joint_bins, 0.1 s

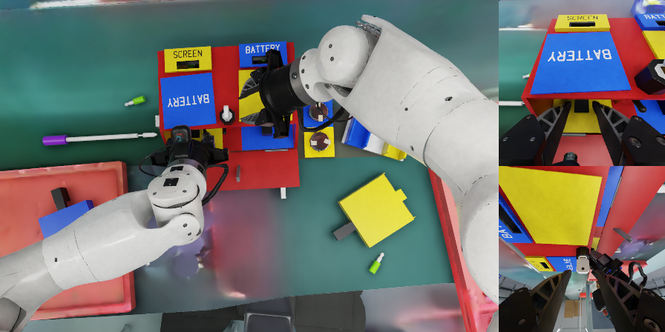R joints 24 -84 -67 -71 -78 14 -46, 474 50 183, -6 66 -75, -100 -9 0, 41. L joints 41 -39 -8 -113 -103 10 67, 440 158 68, 61 3 -79, 6 -100 0, 36. Camera 301 -1 868, 9 5 -99, 0 -100 -5

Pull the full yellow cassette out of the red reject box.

128 128 128 128 128 128 128 129 128 127 128 131 129 128 127 111
